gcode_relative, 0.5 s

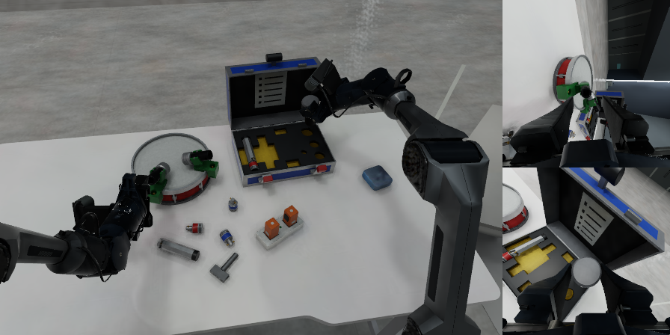R 584 -223 150, 60 45 -66, 73 -65 22, 46. L 359 189 124, 91 -12 -40, 38 -11 92, 48. Camera -107 13 723, 65 -8 -76, -10 -99 2

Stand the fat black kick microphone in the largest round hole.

T1 G91 G1 X1.8 Y-2.6 Z-14.6 A0.1 B-0.5 C1.0 S1.4
T2 G91 G1 X0.0 Y0.0 Z0.0 A0.0 B0.0 C0.0 S49.1
